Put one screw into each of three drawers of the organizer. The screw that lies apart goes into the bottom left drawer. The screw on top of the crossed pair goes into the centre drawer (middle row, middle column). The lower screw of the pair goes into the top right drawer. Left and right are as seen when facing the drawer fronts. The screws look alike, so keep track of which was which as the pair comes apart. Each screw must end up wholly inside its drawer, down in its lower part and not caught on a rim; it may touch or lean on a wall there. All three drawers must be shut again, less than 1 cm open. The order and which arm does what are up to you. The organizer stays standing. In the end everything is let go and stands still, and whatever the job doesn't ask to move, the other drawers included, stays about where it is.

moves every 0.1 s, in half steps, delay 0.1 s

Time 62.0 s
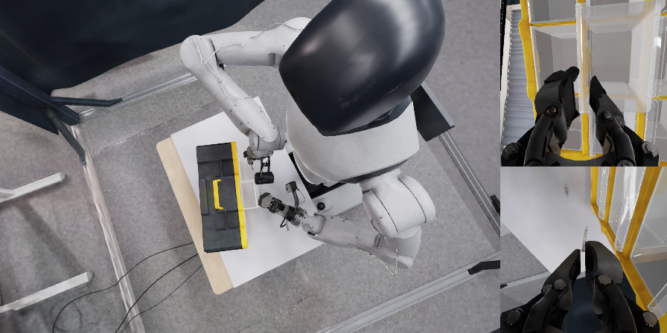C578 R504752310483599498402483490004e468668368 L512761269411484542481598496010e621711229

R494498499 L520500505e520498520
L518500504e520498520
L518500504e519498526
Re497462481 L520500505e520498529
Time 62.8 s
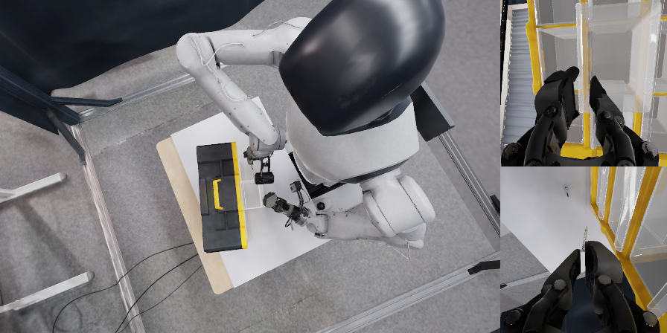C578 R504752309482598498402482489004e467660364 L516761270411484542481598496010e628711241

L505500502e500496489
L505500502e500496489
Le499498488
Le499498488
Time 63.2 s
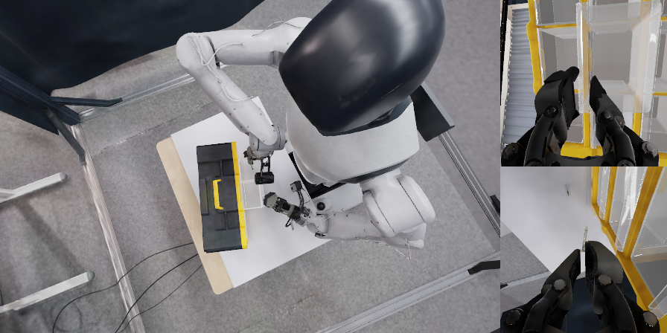C578 R504752310483598498402483489004e467660363 L517761270410484542481598496010e628711241

Le499498488
Le499498488
R502500470 L501500503500500500514
R505500441 L499500502500500500511
R506500424 L499500502500500500508
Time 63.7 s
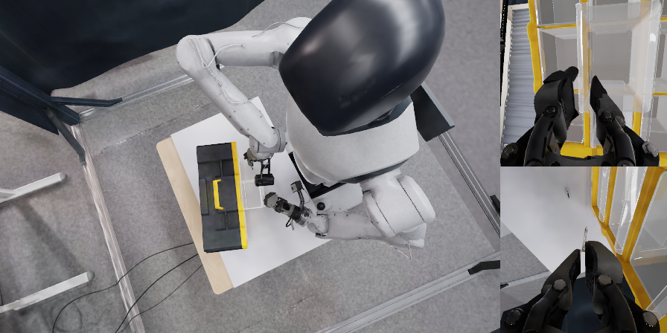C578 R504752306483598498402483490004e467660360 L517761270410484542481598496015e628711242

R508502424
R508502424e514490430
R509500427e516486430
R501502424 L514500493
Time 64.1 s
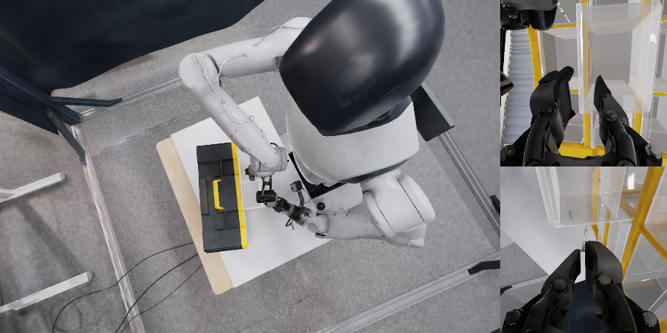C578 R505753292483599498402483490004e469661347 L517761270411484542481598496020e629711242

R503508425 L530500487
R504508447 L527500488e518490513
R502530472e513506471 L514520498500508489500e506496505
R498548486e511512481 L503532499503512484500
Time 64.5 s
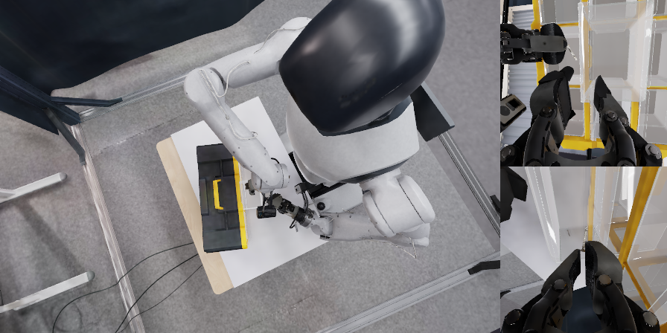C578 R505755279483598497402482490004e472662337 L521762269411486543483598497020e631709242

R494542495 L501524498500512489500
R496534498 L499524502499512488492
R497532501 L501528503499512487492
R497530503 L502524501500510489495
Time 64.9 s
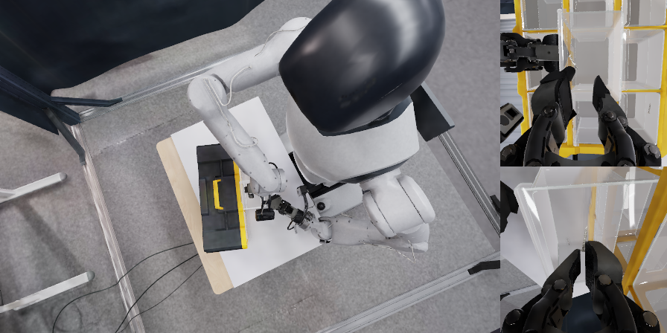C578 R504762277482598497402482490004e474664334 L522768269414495550493600499015e629709238

R499524502 L499518502500508491500
R500518500 L497508501
R500516500
R498516499
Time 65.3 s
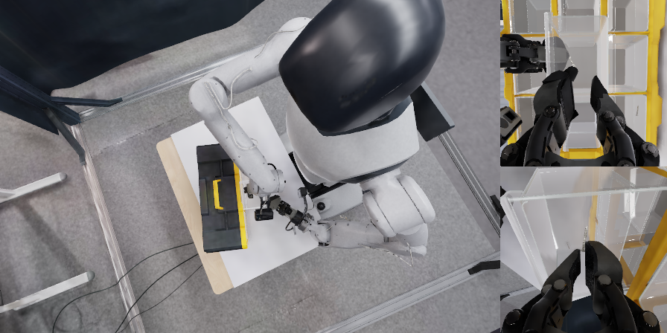C578 R504766278483598498402482490004e474667334 L523771269416499554499600499013e628709236

R500516500
R500514500
R500514500
R499510502
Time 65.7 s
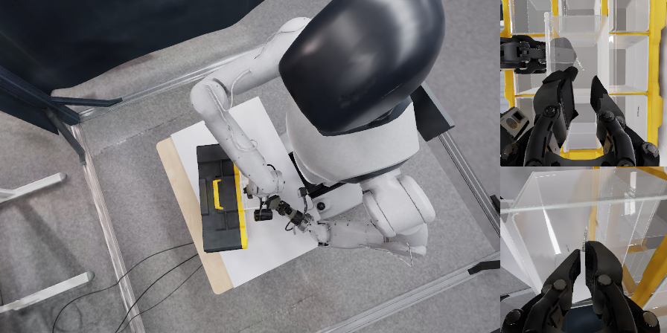C578 R503769277482598498402482490004e475668334 L522771269416499554498600499013e628709236

R501506503500500500514
R502502501500500500507
hold
hold
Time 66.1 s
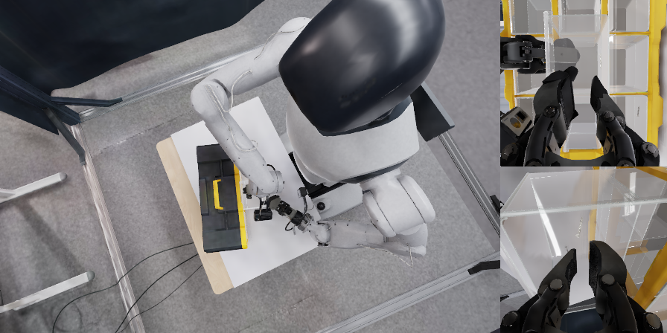C578 R503770277482598498402482490012e475669334 L522771269416499554498600499013e628709236

hold
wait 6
R504470500
R511442500
R509434495
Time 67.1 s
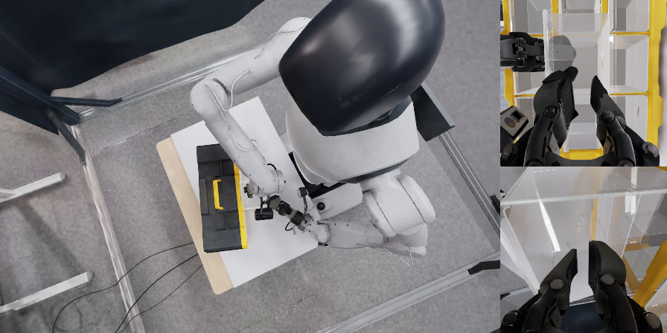C578 R504767278483598499402483490011e474667334 L522771269416499554498600499013e628709236

R504444520496498500500
R503448543
R501464538
R496482542496498500500
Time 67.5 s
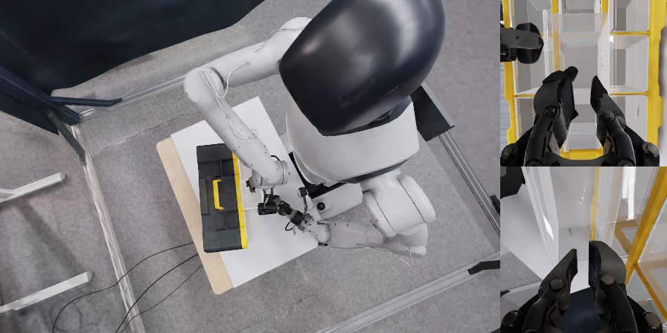C578 R506756283483599497402483489011e472661339 L522771269416499554498600499013e628709236

R497494560494496499500
R499498576495498498500
R498498549
R495510546498498499500 L482500501500498500500
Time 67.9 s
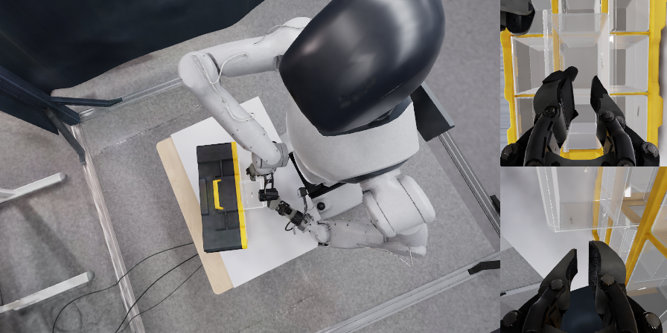C578 R507755294484599493402483487011e468658349 L522771269416499554498600499013e627710236

R496522553496496500500 L464502501500494500500
R499530570496498498500 L454498504501494503500
R500540564496498498500 L456498500
R501548562497498497500 L453498497
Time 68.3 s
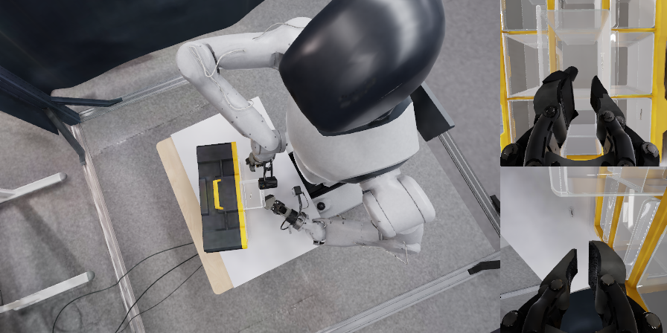C578 R506759304485598489403483485011e467659358 L516772269415499552498600499013e624712237

R502552560497500497500e501532557 L452498494
R502534540e502526540 L469498497
R503542528499500497500 L467498496e477506483
R499558517495496498500 L458500496e468508479
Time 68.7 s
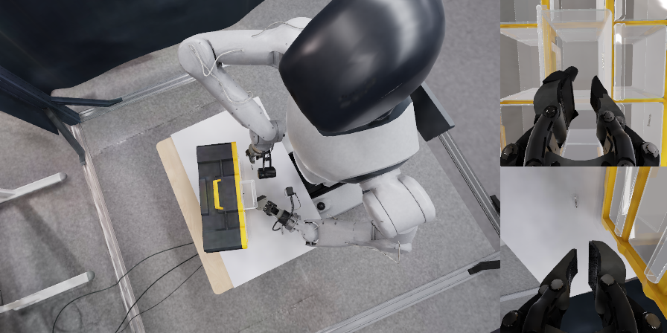C578 R506768313486598486403484484011e467664367 L508772268414499552498600499012e619715237

R497570527496498498500 L452498494
R495570515 L460496495
R497572507498498499500 L469496497
R496570498496496498500e514552513 L475498497
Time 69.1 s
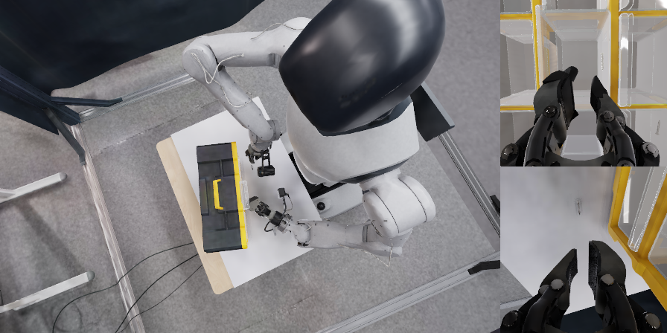C578 R506781315487598482403484483011e468671369 L500772267414499552498600499012e613716235

R497552503e513540515 L481498498e485500484
R497542501498502499500 L487498499e489498482
R495538496 L493500501
R496536498498498499500 L494500499
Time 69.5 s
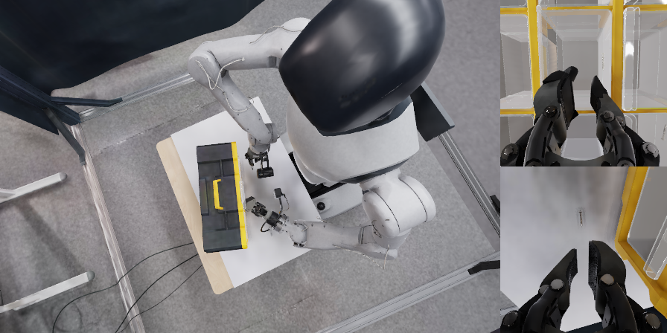C578 R505792315488597480403484481011e470679370 L497772267414499552498600499012e610717233

R497530497 L494498499
R498524499 L494496499
R498520499498500499500 L496498500
R499516497 L496498500e494496484
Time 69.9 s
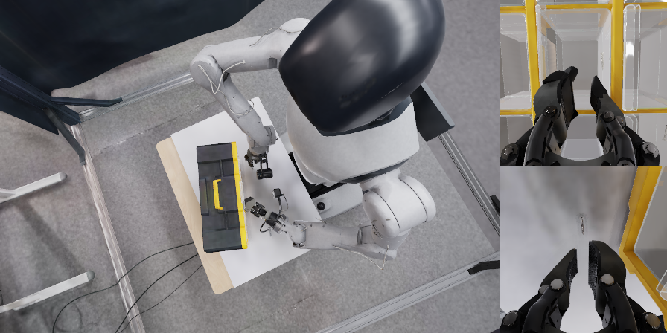C578 R505797315489597479403485481011e472682369 L496772267414499552498600499012e609717232

R498514499 L496498500e493496481
R498512499
R497512497498498499500 L497498501
R497512497
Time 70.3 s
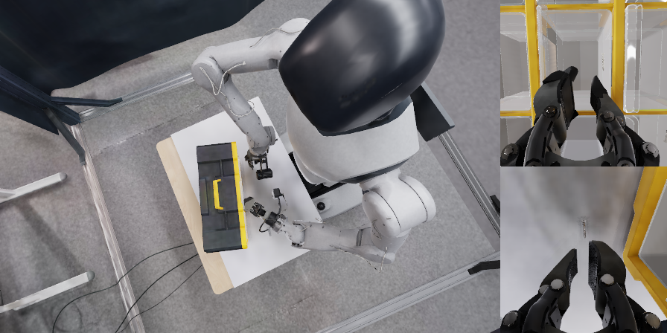C578 R505800315489597479403485481011e472684369 L495772267414499552498600499012e608716230

R496508498
hold
hold
hold
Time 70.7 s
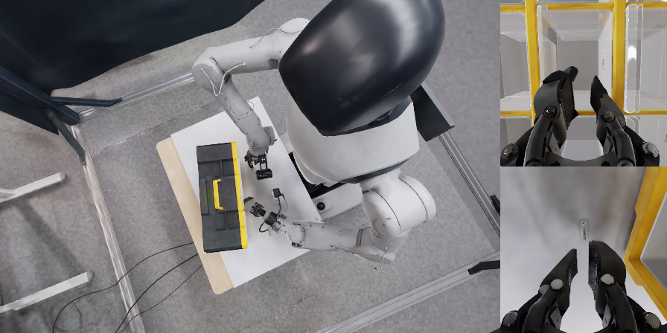C578 R505802315489597478403485480011e473685369 L495772267414499552498600499012e608716231

R497510488497496501500
R498520479497494501500
R500522480500494500500
R499512487
R498510490
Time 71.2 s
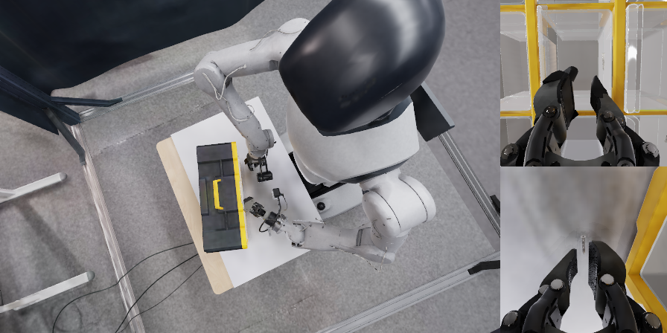C578 R504805312490597477404485477011e473687366 L495772267414499552498600499012e608716231

R499514493
R500514496
R500512496
R499510497
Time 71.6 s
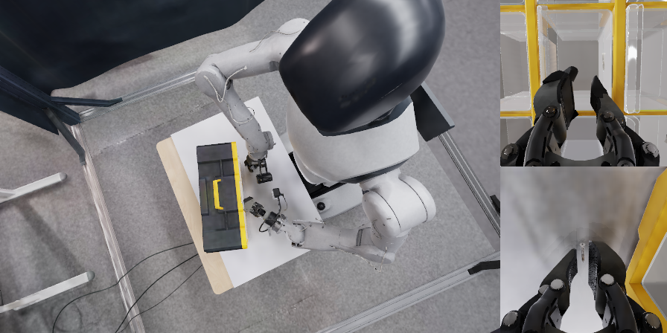C578 R504807310490597477404485476011e474689365 L495772267414499552498600499012e608716231

R501508498
R500506500
R501506498
R499504497
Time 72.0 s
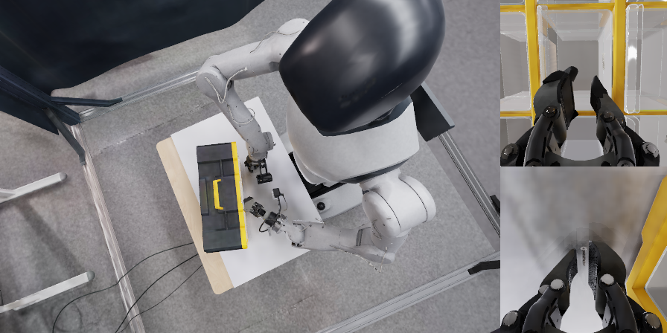C578 R504809310490597477404485476011e475690365 L495772267414499552498600499012e608716231

R501502498
R500502500500498500489
R500502500500498500489
hold
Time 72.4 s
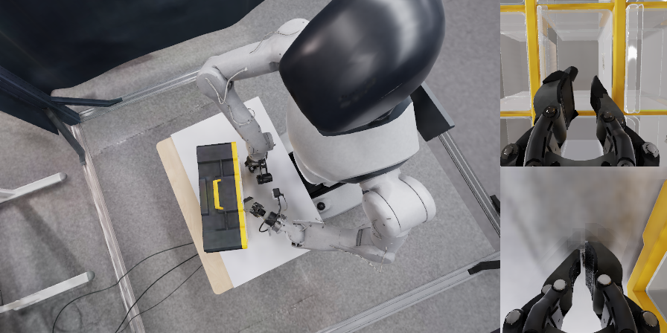C578 R505809310491597477404485476004e475690364 L495772267414499552498600499012e608716231

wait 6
R497480501
R497458501
R497436497502504501496
R498426495504506502496
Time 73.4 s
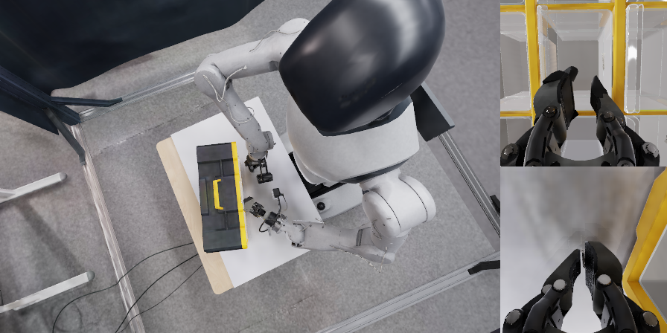C578 R504804311490597478404485476004e473686365 L495772267414499552498600499012e608716231

R498424490504504502496
R498424490504504502496
R498422490504504502496 Le495496487
R499422488504504502496 Le496496485
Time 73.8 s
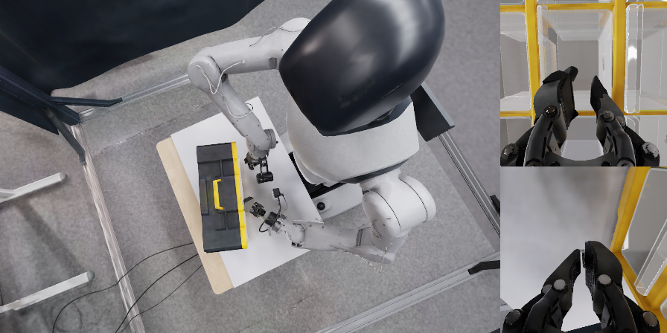C578 R504790311489598483404485478004e470678365 L495771267414498551498600499012e608716230

R498448490
R498448490502502501496e493478510
R497434497504504502496
R499420488502506501496
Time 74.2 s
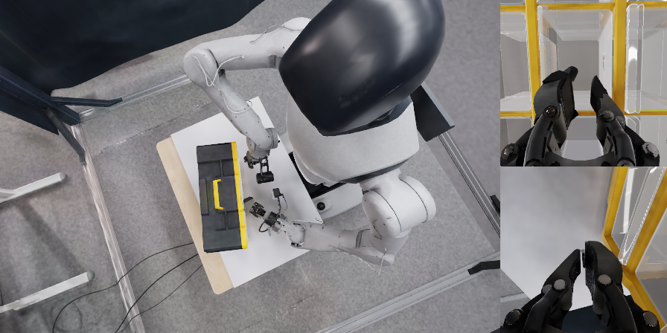C578 R504778310487598487403485480004e468672366 L495771267414499552498600499012e608716229

R499448493
R496448489501502503496
R495434496505504502496
R494420489503504503496
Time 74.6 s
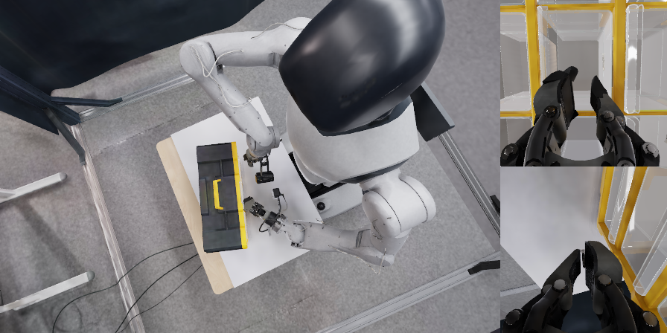C578 R504767310486599491403485483004e467666366 L495771267414499552498600499012e608716229

R496448489
R495448491499500502496 L517492506e513490486
R495434496504502500496 L534482513499498502500e527484484
R492422490504504502496 L546482521498500504500
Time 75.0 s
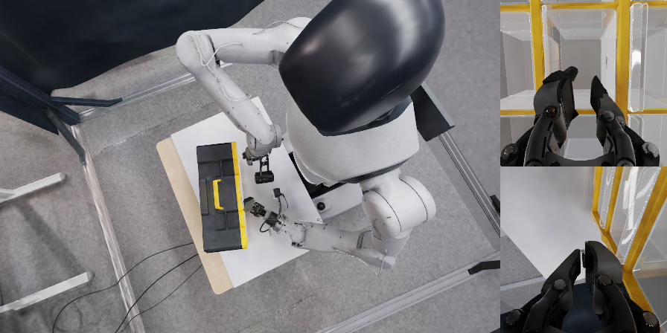C578 R503755309485599494403484484004e466659366 L497770267414498551497600499012e609715227

R493448490 L534492517
R491432491501504503496 L514476526501498507500
R490402498507506503496 L504452544501496513500
R484382486504506506496e511406496 L503442556502496516505
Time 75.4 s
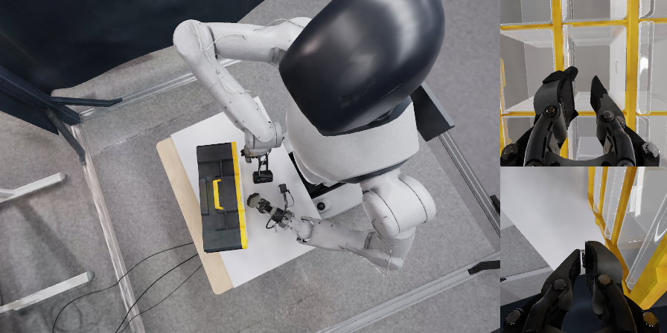C578 R502741309485599500402485487004e467651366 L501765272414494550492600498012e614713227

R486380487505504504496e517400497 L500442553501494518505
R484424486501500507496 L499444550501494518505
R490474489498500505496 L500446548500496515500e404470382
L505468537496504509500
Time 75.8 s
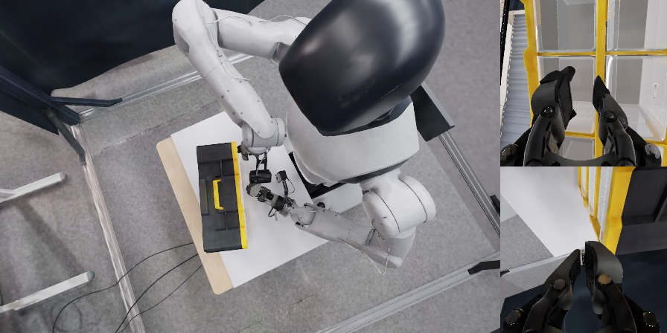C578 R499723307482598503402483489004e469637366 L500752281412483544480598498018e611712226

Re511460494 L508468536495504511500e313442389
Re517448492 L508468541494502513500e250426431
R491496500 L507464543493502515500e202414495
R500500500 L512480521488504512500e258420516
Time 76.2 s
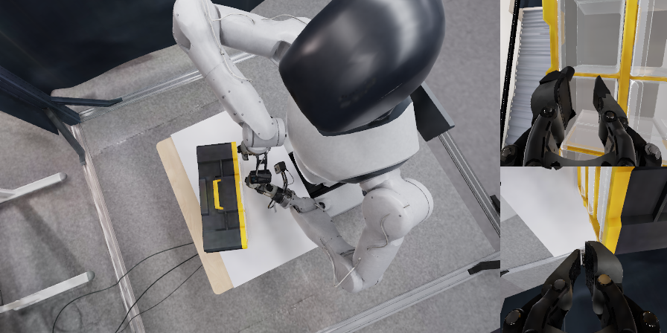C578 R499723307482598503402482489004e470632365 L499745289412477541475597501018e582705211

L513486506483506512505e316428529
Re516458494 L507484503486506511505e390450525
Re519454493 L504482520494506508500
R493496501 L502486516
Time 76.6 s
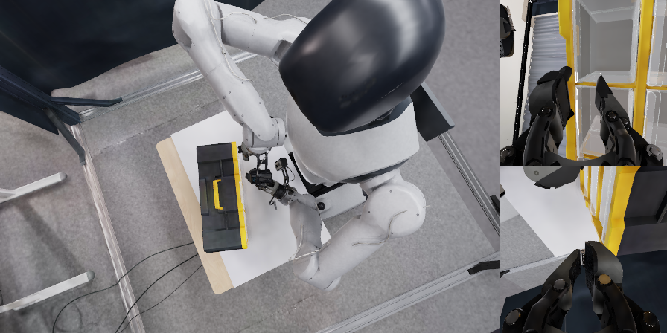C578 R500723307483598503402483489004e471630364 L500742291414474544469595495023e552696214

L501488512500500504500
L500486511
L498486510502500505500
Re511474494 L498488510502500505500
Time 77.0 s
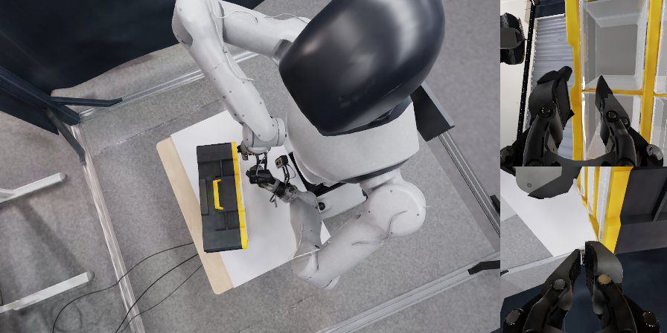C578 R499723307482598503402482489004e472627364 L500740293414473544467594495023e552696215

Re511474494 L500488511501498507500
L499492506
L502496505
L503500503
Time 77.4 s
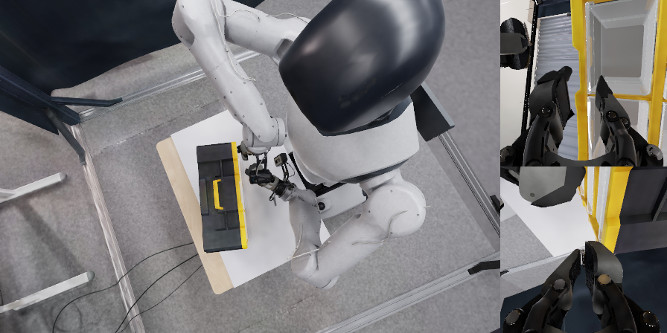C578 R499723307482598503402482489004e473625363 L500738295415471544466594494023e551696215

hold
hold
hold
hold
